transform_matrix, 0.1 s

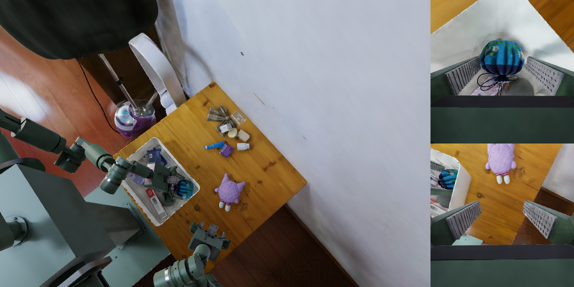R 368 -316 173, 23 11 -97, 42 -91 0, 77. L 372 -101 44, 26 -41 -87, -67 -73 14, 83. Camera 391 -299 1239, 18 21 -96, 77 -64 0
right matrix: 0.879 0.417 0.231 0.368 0.403 -0.909 0.107 -0.316 0.255 -0.001 -0.967 0.173; gripper: 0.077
left matrix: 0.693 -0.672 0.262 0.372 -0.550 -0.727 -0.410 -0.101 0.466 0.140 -0.874 0.044; gripper: 0.083

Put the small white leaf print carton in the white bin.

right matrix: 0.879 0.416 0.231 0.368 0.402 -0.909 0.107 -0.316 0.254 -0.002 -0.967 0.173; gripper: 0.079
left matrix: 0.692 -0.672 0.262 0.371 -0.550 -0.727 -0.410 -0.101 0.467 0.140 -0.873 0.054; gripper: 0.085
